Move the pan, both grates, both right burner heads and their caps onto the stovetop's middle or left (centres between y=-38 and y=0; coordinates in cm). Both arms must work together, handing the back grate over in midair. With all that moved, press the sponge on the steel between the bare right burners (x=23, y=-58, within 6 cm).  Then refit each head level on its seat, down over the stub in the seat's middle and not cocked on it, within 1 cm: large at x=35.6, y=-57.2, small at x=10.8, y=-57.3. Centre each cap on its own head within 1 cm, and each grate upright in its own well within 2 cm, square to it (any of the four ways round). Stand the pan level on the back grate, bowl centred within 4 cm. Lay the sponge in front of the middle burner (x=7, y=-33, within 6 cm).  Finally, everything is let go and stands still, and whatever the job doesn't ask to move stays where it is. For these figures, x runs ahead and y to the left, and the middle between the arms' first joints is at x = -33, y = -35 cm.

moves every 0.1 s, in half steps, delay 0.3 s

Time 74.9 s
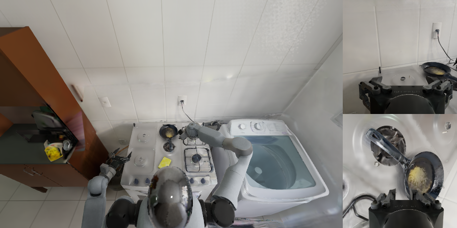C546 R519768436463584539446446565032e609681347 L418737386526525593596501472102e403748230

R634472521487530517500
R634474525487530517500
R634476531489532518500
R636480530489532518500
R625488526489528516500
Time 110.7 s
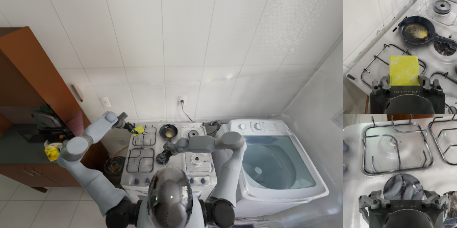C546 R480779387443582508514500599101e595667354 L430744433543585530558500418065e388648326

R586446548502506500500e547454455
R603462567502506500500
R615482585502508498500
R612488590502510500500
R612494590502510500500
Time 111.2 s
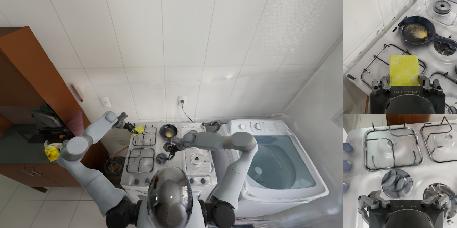C546 R496766393443582508515500599101e603660346 L430744433543585530558500418065e388648326

R614498591500510500500
R614498591500510500500
R616500593502510498500
R616502591502510498500e514530501
R614500589502510500500e509536506
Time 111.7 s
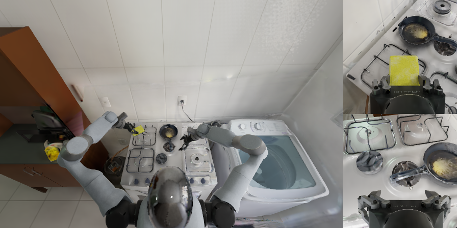C546 R523764414443581511521501598101e611661341 L430744433543585530558500418065e388648326

R614500591502510500500
R614500591502510498500
R603506585502510498500
R593512579500510498500
R561516558500506500500
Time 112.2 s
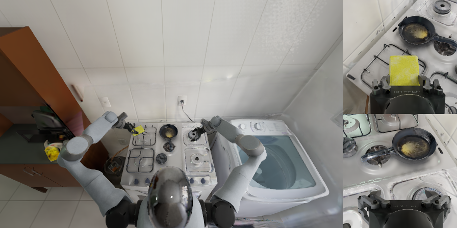C546 R551763435444582515527500596101e611668343 L430744433543585530558500418065e388648326

R534520543
R512514520
R503506508
hold
hold
